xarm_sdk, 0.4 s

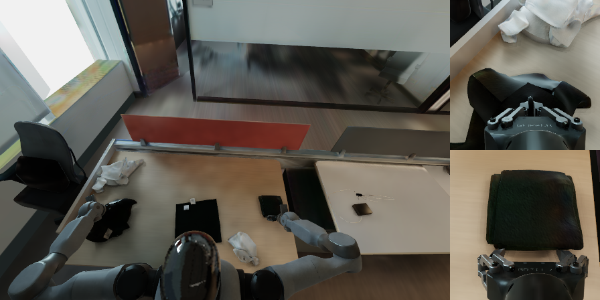R 470 -433 13, 43 5 -90, 10 -100 -1, 91. L 418 695 133, 44 29 -85, 53 -85 -1, 10. Camera -79 -62 1328, 66 0 -75, 4 -100 3
right.set_servo_cartesian([469.7, -432.7, 13.0, -179.1, -25.7, 5.1])
right.set_gripper_position(762)
left.set_servo_cartesian([418.5, 694.8, 132.9, -179.2, -31.4, 31.9])
left.set_gripper_position(81)

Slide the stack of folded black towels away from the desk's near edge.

right.set_servo_cartesian([578.3, -418.2, 13.0, -179.7, -26.8, 8.0])
right.set_gripper_position(751)
left.set_servo_cartesian([503.5, 607.3, 150.4, -180.2, -33.2, 28.5])
left.set_gripper_position(0)
